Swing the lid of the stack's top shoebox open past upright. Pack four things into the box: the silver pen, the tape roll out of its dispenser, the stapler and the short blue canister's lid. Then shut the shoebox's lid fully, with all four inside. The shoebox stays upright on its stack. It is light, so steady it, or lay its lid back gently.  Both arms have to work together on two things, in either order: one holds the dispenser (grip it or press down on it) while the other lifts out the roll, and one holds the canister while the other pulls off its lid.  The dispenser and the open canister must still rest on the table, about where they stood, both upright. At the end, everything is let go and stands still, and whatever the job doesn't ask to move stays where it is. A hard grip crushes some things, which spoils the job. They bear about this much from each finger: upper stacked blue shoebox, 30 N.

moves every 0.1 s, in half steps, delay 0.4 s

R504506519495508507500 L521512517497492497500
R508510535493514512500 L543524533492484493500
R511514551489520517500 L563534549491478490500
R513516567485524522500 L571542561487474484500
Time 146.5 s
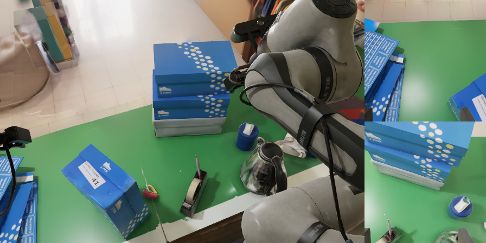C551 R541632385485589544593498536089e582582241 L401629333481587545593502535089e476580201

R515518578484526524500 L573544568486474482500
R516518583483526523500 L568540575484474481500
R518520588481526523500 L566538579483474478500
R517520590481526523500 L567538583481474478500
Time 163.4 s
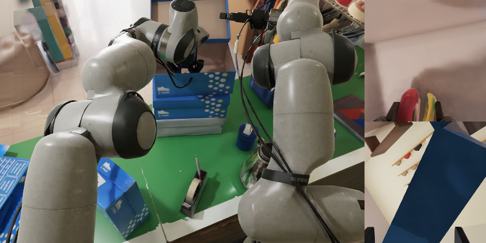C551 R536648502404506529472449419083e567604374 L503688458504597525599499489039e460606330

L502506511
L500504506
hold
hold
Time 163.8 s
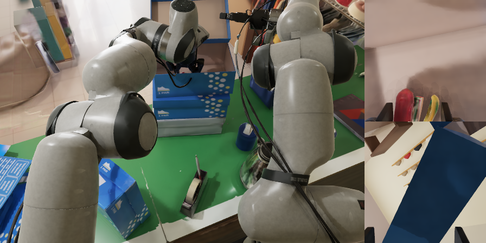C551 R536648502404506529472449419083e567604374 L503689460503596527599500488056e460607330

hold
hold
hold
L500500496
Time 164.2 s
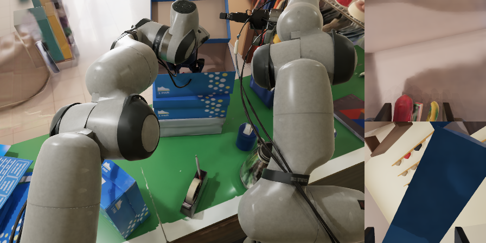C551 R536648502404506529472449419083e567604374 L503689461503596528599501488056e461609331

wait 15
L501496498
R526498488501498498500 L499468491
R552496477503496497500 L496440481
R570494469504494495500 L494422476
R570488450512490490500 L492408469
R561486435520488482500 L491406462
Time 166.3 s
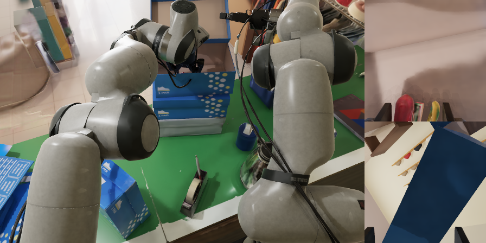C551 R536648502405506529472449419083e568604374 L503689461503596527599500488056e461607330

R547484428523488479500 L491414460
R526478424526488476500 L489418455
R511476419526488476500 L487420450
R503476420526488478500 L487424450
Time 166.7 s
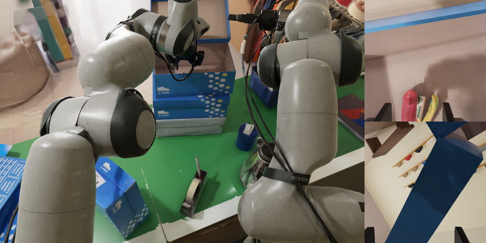C551 R547648498404509528472453416083e571603373 L502676459504596529599500488056e459600327

R495478417524486477500 L477434436495504502500
R492478414524484475500 L471444423495506502500
R493480416524482477500 L469454418493506502500
R493478416525482479500 L464470409495508502500
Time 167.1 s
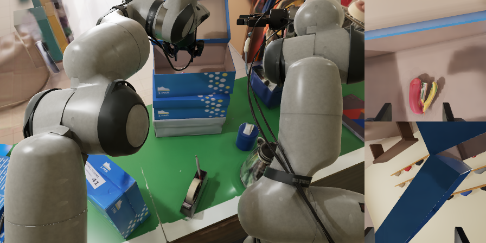C551 R551646490405518524472468410083e572597370 L501663455504596529599500488056e457591322

R494478414525482479500 L460484403495508502500
R495480417524482481500 L461494406497508501500
R494480414524480481500 L460500403497510501504
R494480414524480481500 L460502403499510502500
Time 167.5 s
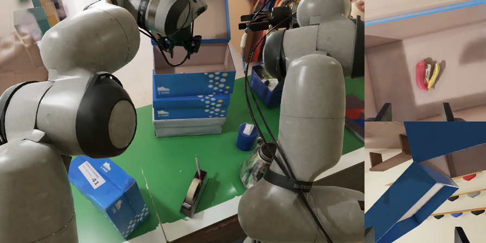C551 R551644482406528519476483404083e569589366 L497654445504596527599500485056e454580314

R493480416524480481500 L463500407499510502500
R493480416526480482500 L463500407499510502500
R494482414528482483500 L463498407499510502500
R496484419528484483500 L463496411502510501500
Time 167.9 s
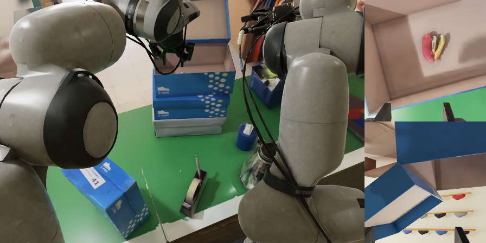C551 R551643474408536513484497401083e567583361 L491654432505597524598500480061e450570304

R495486417528484483500 L463494411502510501500
R494488414530482483500 L463492411502510501500
R493490416527482485500 L466492414501510503500
R491494415529482485500 L466492414501510503505
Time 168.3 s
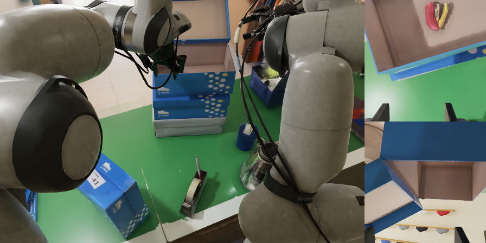C551 R551641464411544509495510401083e565576355 L484656419505598521597500476061e449563292

R490500413529482485500 L468490415501510503505
R488502414528482487500 L468490420504510501500
R485506409528480487500 L466490421504512501500
R484510406528478487500 L464490420504512501500
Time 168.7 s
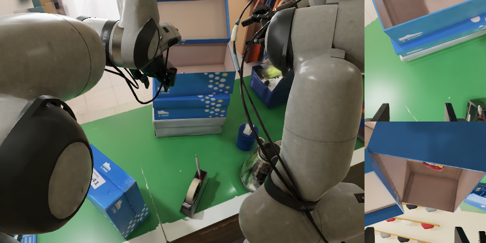C551 R550641456415552506507523403083e563570347 L478657405506598519596500471062e450558280

R483512408528478489500 L465488423503512503500
R479520402528476487500 L471486436504510501500
R474528398531474486500 L479484449504508501500
R475526407526478488500 L489484466504506501500
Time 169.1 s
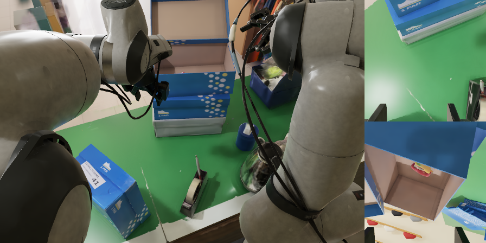C551 R549642446419558505519535408083e562564339 L472658392507598517594499467065e453555268

R469532407525476490494 L493486474504506501500
R465538406524476488494 L497486475502508501500
R464544407522474487495 L500486478503508499500
R461548406520472486495 L500486478503508499500
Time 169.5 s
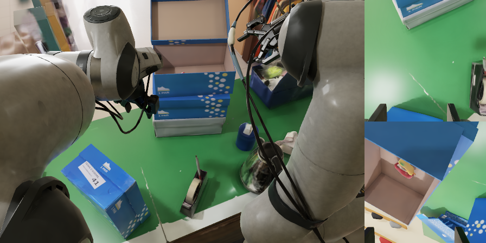C551 R547647436424565503534544417083e563559329 L467658382506598517593500464065e455554258

R458548407521470484495 L500484478501508498500
R460546412518472486495 L503484480501508498500
R459544410519470484500 L503484480501508498500
R458544407520468482500 L503484475500508500500
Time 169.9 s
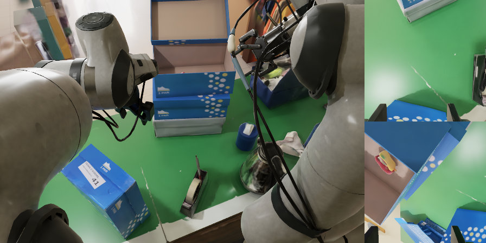C551 R543654426429570500547548426077e563556320 L464658377506598517593501462065e456554253

R466534421516472485500 L505484481500506500500
R464528420517470483493 L505482481500506500500
R465526418520464480493 L506482479499506497500
R462526415522460476492 L506482479499508497505
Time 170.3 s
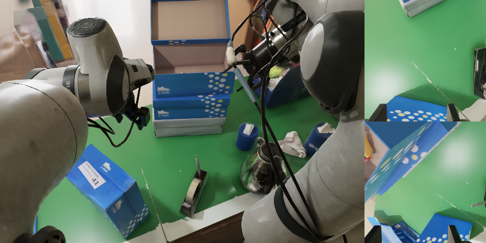C551 R537662416437578496563548438071e564555313 L462659373506598517592501461065e457554249

R458524414522456476500 L505484481499508497505
R459520416520456475495 L508484486498506499500
R462520419520456475500 L511482489498506499500
R467522423520456475500 L514482497501506498500
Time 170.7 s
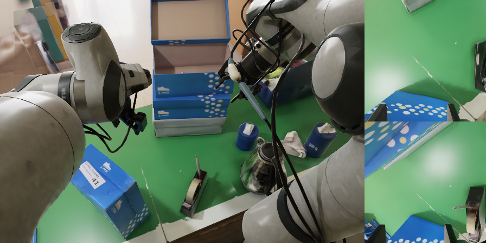C551 R532667407448585493577544454064e565554306 L460659369506598516592501460067e458555245

R468526426518456475500 L516482502501506498500
R470532427516456474500 L515482506
R470538431516456474500 L516482508
R472552434516456474494 L518482509
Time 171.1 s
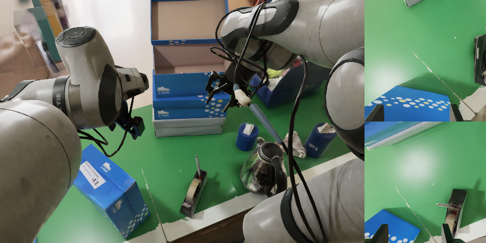C551 R525670398463592491591534477059e566554299 L459659366506599516591501459071e458555242

R473562436516456474494 L518484509
R477576442516460476494 L515484510
R483586449514464480500 L512486509
R490582460511474483500 L505490508
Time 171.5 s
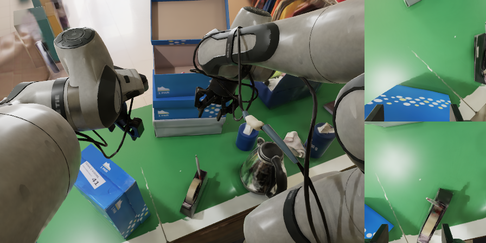C551 R519675390479597492598522503057e565554295 L459659366506598516591501458071e458555241

R497590469509480486500 L502496507
R501596479509484488500 L500500504
R503596482508486490500 L499504502
R504578484503492493500 L499506502
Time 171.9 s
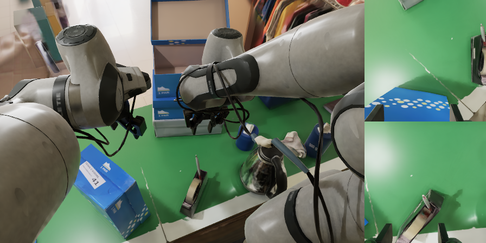C551 R514686383491600498597509524051e562554296 L461657366507598517590501457071e458555241

R505570487502496494500 L499506504
R506560489 L499504504
R506554489501498496500 L500502504
R506548489
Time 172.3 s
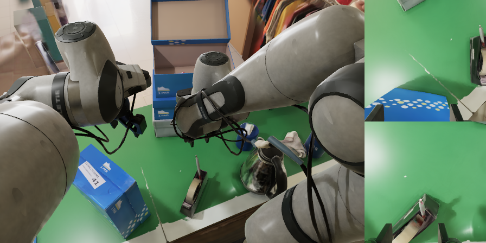C551 R513698381495600503595503532051e558554302 L461656366507598516590501457071e457555241

R506542489
R508536490
R508532490501500498500
R508530490
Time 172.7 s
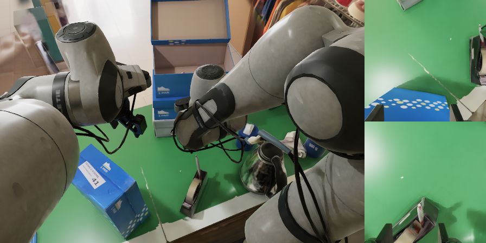C551 R513705381496600504594502534051e553554309 L461657367508598516590500457071e457555242

R509530488
R509528486
R509522486
R509516486
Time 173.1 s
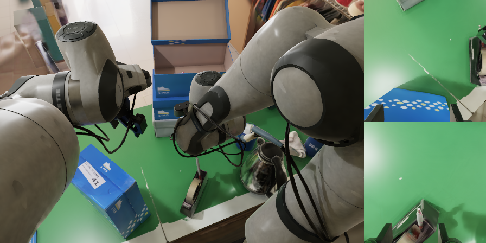C551 R513709382496600505594502535051e551555313 L461657367508598516590500457071e457555242

R509510488
R509508488
R508506490
R507504494
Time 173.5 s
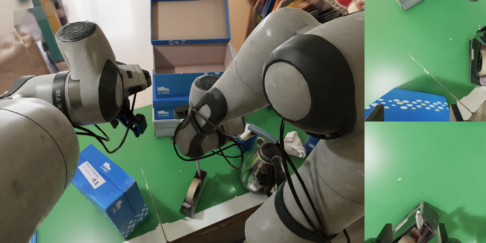C551 R513711381497600505594501535051e550556315 L461657367508598516590500457071e457555242

R503502497
hold
hold
hold
